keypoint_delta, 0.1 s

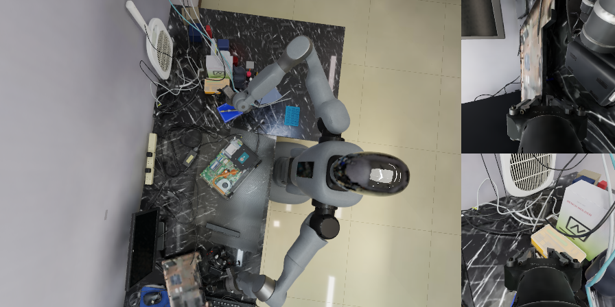R -91 1312 474, -50 74 46, 68 0 73, 28. L -179 1369 -712, -87 38 -31, 40 92 -2, 11. Camera 1419, 0 100 7, 100 0 0

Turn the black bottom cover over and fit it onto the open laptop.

R510494486461491456504491528 L501463505499500504507522502
